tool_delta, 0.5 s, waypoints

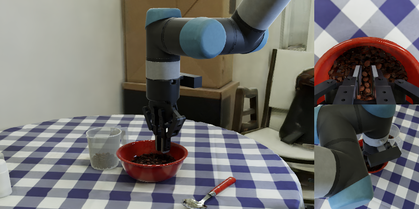R 13 283 790, 0 100 0, 62 0 -78, 13. Camera 351, 0 23 97, 100 0 0

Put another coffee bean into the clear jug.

R502502531500500500499
